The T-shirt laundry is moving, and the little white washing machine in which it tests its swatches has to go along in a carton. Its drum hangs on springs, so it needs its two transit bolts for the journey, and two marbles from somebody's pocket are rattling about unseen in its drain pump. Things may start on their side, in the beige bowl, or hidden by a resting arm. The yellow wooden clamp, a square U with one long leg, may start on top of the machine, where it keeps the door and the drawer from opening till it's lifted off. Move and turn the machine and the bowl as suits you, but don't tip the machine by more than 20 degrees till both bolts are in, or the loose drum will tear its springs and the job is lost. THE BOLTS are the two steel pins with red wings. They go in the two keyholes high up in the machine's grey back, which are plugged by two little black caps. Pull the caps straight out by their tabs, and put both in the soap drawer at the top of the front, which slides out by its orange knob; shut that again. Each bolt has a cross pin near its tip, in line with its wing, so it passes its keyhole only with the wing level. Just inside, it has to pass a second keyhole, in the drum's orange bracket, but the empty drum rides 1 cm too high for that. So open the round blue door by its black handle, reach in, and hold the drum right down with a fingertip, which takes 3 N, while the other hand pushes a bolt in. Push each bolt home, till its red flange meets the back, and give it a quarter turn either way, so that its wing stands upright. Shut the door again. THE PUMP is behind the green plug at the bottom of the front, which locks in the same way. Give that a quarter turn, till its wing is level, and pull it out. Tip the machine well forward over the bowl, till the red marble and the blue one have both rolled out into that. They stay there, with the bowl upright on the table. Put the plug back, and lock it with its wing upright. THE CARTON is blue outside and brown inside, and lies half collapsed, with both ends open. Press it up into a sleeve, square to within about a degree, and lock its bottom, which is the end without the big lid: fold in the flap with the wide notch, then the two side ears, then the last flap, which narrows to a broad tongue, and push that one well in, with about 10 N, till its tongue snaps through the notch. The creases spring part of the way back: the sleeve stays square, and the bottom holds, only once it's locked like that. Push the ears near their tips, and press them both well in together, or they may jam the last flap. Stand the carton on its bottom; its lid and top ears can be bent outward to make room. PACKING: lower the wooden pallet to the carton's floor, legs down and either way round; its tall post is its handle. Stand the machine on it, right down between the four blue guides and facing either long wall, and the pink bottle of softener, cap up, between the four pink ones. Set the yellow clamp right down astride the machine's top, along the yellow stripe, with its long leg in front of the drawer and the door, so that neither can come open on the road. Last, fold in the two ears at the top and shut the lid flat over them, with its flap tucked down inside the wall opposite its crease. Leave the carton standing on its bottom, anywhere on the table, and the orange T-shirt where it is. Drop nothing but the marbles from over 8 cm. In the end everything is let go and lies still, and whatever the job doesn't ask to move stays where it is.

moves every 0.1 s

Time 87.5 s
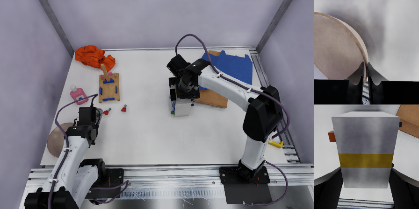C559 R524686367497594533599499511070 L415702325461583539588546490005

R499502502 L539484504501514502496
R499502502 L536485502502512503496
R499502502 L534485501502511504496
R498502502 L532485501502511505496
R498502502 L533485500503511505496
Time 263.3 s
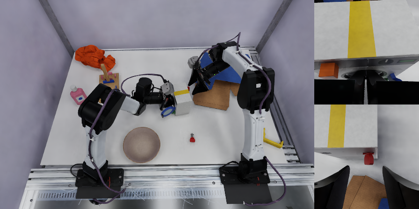C559 R535691385420555476478510597054 L521699372597521513514500401000

R489496495
R492496495
R494496495
R494496495
R494496495
R495496495
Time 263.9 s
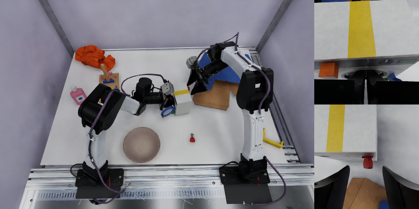C559 R534691385420555476478510597054 L521699372597521513514500401000

R495496495
R497496496
R499497496
R500498497
R500498497
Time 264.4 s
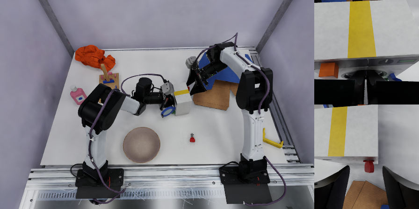C559 R532690384419553475478511597054 L521699372597521513514500401000

R501497498
R501497499
R501498499
R500498500
R500498500
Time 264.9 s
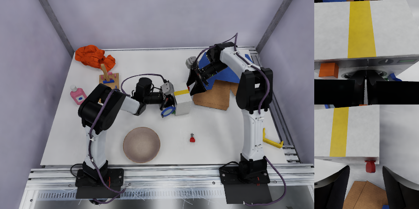C559 R532690384419553475478512597054 L521699372597521514514500401000

R500498500
R500498500
R500498501
R500498501
R499498503
R499498505
R498498506501500500493
R498497506501500500493
R498498506501500500484
R498500505501500500489
R499502504500500499492
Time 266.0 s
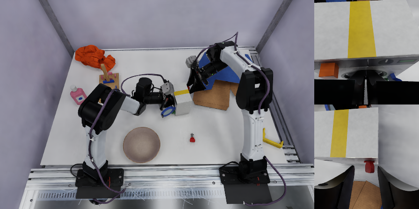C559 R532689384419553475477511597038 L521699372597521514514500401000

R499502504
R499502504
R500505502
R501507500498500499489
R501509500498500499489
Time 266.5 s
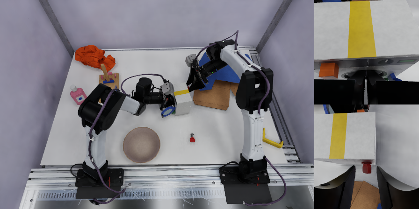C559 R532688385419553476477509597031 L521699372597521514514500401000

R501508500498500499492
R501506500
R501502500
hold
R501500500500500500474
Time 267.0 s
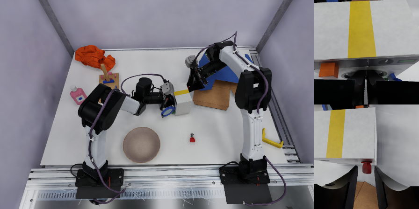C559 R532690385419553475477511597022 L521699372597521514514500401000

R501500500500500500474
R501499500500500500484
R501500500500500500495
R501500500500500500495
R501500500500500500495
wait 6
R498500507508500501495
R497500515516500503495
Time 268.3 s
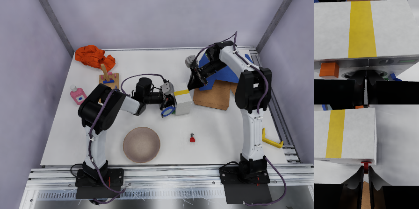C559 R532690385419553475477511597006 L521699372597521514514500401000

R498499512518500503495
R499499507517500502495
R500499503513500501495
R501499499508500500495
R500499500506500499514
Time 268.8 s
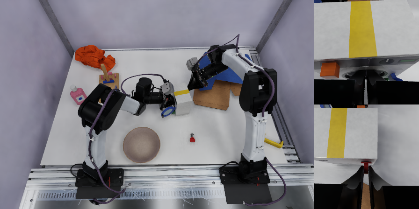C559 R532690385417553481477500597006 L521699372597521514514500401000

R500499500504500499500
R500499501504500499500
R500497502504500500491
R500496502504500500490
R500496502504500500493
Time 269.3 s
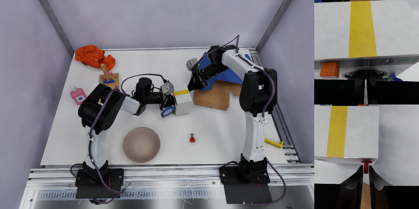C559 R532691385418553481477500597008 L521699372597521514514500401000

R500496501504500500500
R500495501503500500500
R499494501
R499495501502500500517
R499498501501500500517
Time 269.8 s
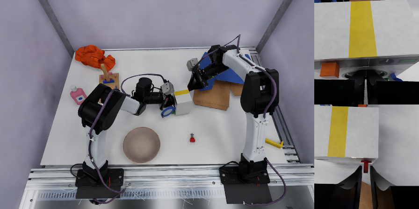C559 R532689385418554482477497597018 L521699372597521514514500401000

R499499501500500500513
hold
hold
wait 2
R500501500499500500516
R500501500499500500516
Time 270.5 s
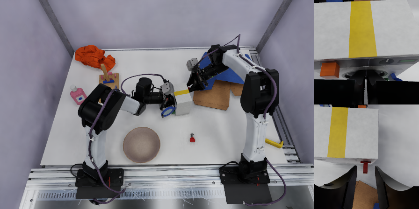C559 R532689385418554482477497597034 L521699372597521514514500401000

R500501500499500500511
hold
hold
hold
R504499496497500499500
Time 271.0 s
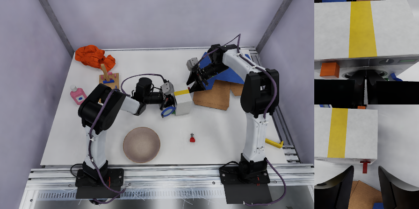C559 R532689385418554482477497597040 L521699372597521514514500401000

R507496492495500499500
R511486496497502499500
R515479500499503499500
R512470501502509499500
R511463500504514499500
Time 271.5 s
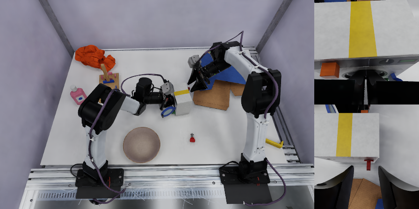C559 R534684384418555483480501598040 L521699372597521514514500401000

R508464491504521498500
R505466486504525497500
R503477484503528497500
R501485488503530497500
R498492488502530497500
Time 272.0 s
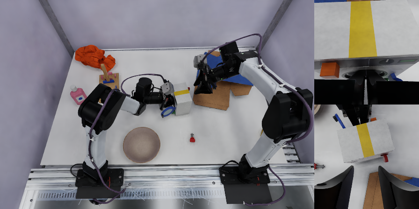C559 R536673373419559506508501600040 L521699372597521514514500401000

R498495489502531497500
R499495490503532498500
R501495489503533498500
R502495488503533498500
R502495488503533498500
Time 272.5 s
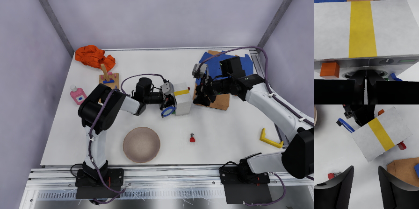C559 R535672360429564529538501592040 L521699372597521514514500401000

R503497487503534498500
R504499486502535499500
R505501485502536499500
R506500486502536499500
R507501486502537499500
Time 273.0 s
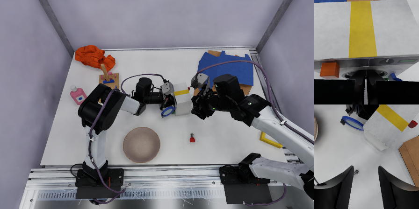C559 R533671348443567548565500576040 L521699372597521514514500401000

R509503486501538499500
R512509484500539499500
R514513483499539498500
R515517483499539498500
R516519484500540498500
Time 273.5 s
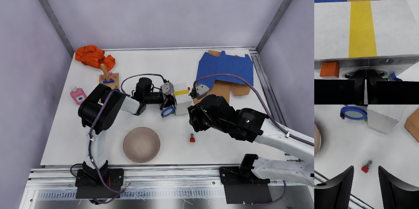C559 R533673335463570561586501552040 L521699372597521514514500401000

R516525485501540499500
R515530486501540498500
R514537491502538499500
R514542495503535499500
R513541499505531500500
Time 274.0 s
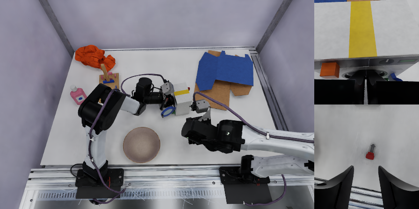C559 R534685326489575565598499519040 L521699372597521514514500401000

R512538502506524501500
R509531506507519501500
R507525508507514502500
R503520510508511502500
R501516510508508502500
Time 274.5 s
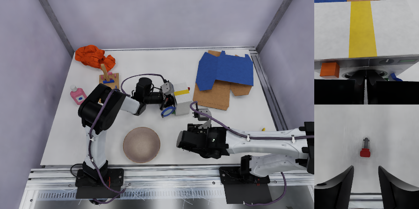C559 R536696324501576565600498501040 L521699372597521514514500401000

R501514510507506501500
R501512510507505501500
R502512509507505500500
R503512509507505500500
R504513509507505499500
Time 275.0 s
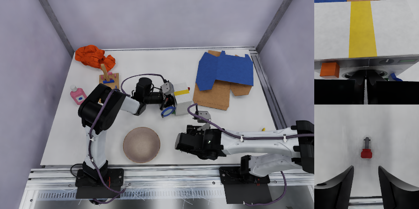C559 R536700324503576565600500497040 L521699372597521514514500401000

R504510509507504499500
R504507509507503499500
R504504509507502499500
R505503509507502499500
R505503509507501498500
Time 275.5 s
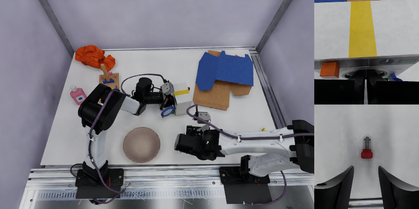C559 R536701324503576565600500495040 L521699372597521514514500401000

R505503509507501498500
R504502508507501498500
R502500507505501499500
R501499505504501500500
R501499503
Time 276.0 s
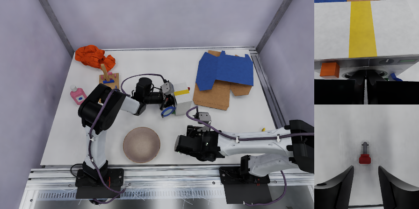C559 R537702327505572569600499494040 L521699372597521514514500401000

hold
hold
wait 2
R494501502499499501500
R488503505499498502500
R485510507500499504500
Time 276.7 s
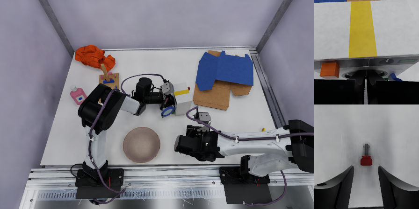C559 R535702327504571570600501494040 L521699372597521514514500401000

R483515508500498505500
R485517508500498506500
R493515506499498503500
R497511503498498500500
R500509501498498498500
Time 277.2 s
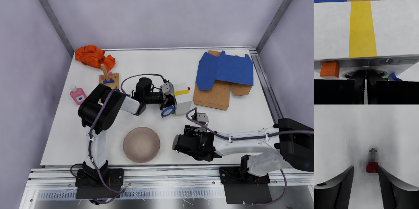C559 R533707330502570571600505493040 L521699372597521514514500401000

R503509499497498496500
R506510498497498495500
R507510498496498495500
R508510498496498495500
R505508498497498496500
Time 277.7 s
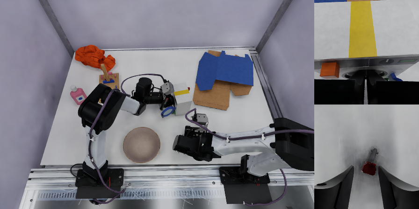C559 R535710330504571570600501493040 L521699372597521514514500401000

R503506498497498497500
R501505498497498498500
R500504498497498498500
R500503498497498498500
R500503498497498498500
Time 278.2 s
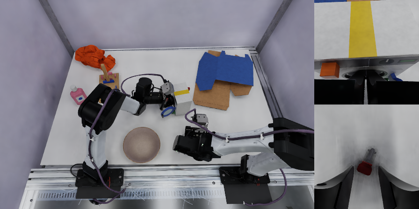C559 R536710330505571570600500493040 L521699372597521514514500401000

R500503498497498499500
R499502498
R499502498
R499501498
hold
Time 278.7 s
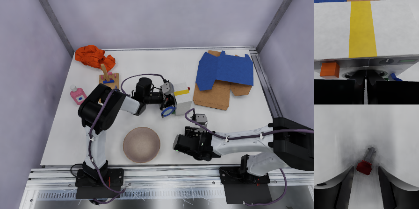C559 R536711329505573568600498495040 L521699372597521514514500401000

hold
hold
hold
R503497499500504500509
R507496498500507499508
R507495499500511500506
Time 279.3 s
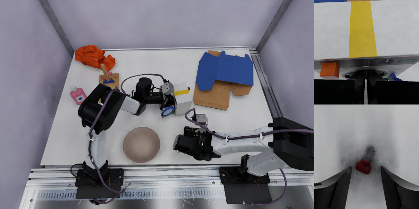C559 R537711329506573568600498493048 L521699372597521514514500401000

R504495500501514501500
R501494501501515501500
R500494502502515501500
R502493502502515500500
R502493503503514500500
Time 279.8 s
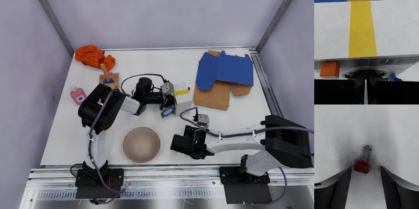C559 R537711329515574565598499478048 L521699372597521514514500401000

R503493503503514499500
R503493503503514499500
R503492503504514499500
R503492503504514499500
R503492503504513499500
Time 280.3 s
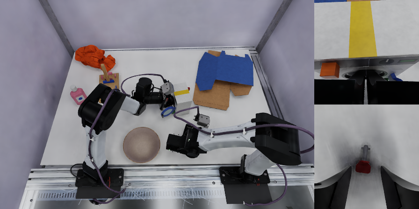C559 R536711329524574562593499465048 L521699372597521514514500401000

R503492504503512498500
R500493504503510498500
R498493504502508498500
R500494503502505498500
R502494503502503498500
